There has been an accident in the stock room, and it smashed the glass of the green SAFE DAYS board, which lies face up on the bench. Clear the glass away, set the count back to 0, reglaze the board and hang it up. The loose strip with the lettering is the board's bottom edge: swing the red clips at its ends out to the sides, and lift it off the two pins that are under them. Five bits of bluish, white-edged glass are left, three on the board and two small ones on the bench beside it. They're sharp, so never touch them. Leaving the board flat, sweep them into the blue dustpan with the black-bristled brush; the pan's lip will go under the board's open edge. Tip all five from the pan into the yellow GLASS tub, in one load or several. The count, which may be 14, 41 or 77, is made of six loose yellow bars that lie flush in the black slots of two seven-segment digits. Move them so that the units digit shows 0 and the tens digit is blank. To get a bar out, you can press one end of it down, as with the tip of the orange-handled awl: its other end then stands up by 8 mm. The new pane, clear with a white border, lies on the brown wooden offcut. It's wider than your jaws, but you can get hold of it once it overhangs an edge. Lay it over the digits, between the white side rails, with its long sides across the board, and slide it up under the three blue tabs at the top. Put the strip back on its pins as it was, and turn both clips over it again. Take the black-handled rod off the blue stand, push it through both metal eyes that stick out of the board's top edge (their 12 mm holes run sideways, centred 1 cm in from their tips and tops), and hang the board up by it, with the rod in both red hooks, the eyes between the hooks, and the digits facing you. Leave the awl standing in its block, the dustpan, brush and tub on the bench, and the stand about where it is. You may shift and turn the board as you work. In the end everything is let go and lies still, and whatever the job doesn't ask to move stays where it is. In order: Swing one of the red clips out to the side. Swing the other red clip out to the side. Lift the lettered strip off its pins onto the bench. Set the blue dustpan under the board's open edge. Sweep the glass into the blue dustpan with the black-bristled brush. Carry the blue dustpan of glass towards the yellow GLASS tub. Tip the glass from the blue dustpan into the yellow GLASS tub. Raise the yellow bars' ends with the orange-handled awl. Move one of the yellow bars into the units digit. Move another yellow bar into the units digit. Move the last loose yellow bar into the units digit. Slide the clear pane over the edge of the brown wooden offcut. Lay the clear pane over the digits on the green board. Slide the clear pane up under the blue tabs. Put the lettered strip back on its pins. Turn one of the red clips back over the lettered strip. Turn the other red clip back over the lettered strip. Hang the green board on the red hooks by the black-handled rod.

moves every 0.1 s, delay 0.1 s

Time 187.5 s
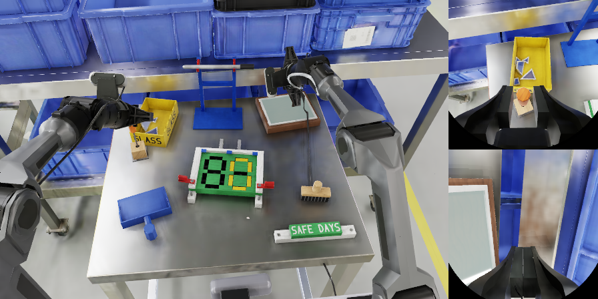C549 R542669465485568572514573433000 L441652411507569572400499510045

L500501499499500500511
hold
hold
hold
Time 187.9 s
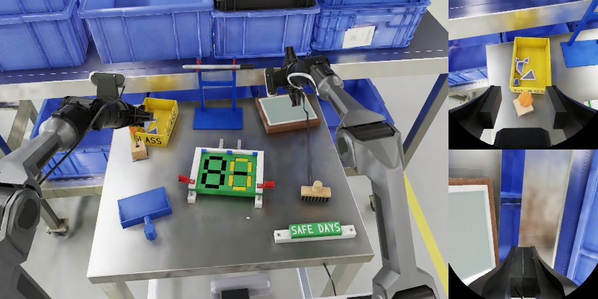C549 R542669465485568572514573433000 L441652411507569572400499510056

hold
R499514499498500500500 L499494490
R498528498496500499500 L499487481
R499534497495500499500 L498482474498500500500
R499539497494500499500 L499480472
R500538497494500499500 L500490465
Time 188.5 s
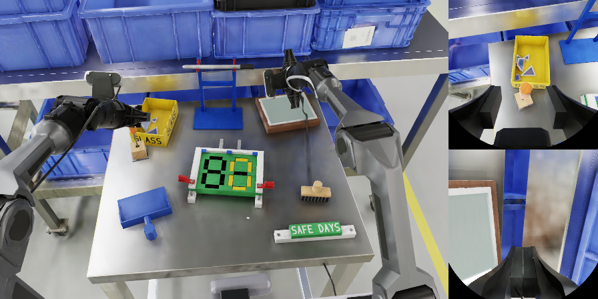C549 R541672465485569571514573433000 L440648406506569572400499509056

R500534497495500499500 L501500459497501500500
R500530497496500499500 L502506458496501501500
R500528497496500499500 L507514460493504501460
R500528497496500499500 L511521462491507502460
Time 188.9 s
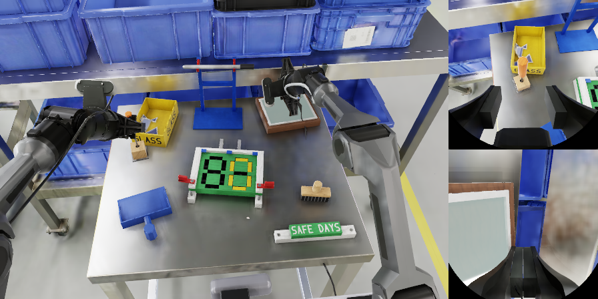C549 R541678464485571569514571431000 L441646393507571570401500510048

R500528497496500499500 L513525464489510502460
R501526496497500499500 L515528464488512502479
R501528493496500499500 L517530463487513501500
R502530490496500499500 L517530463486513501500
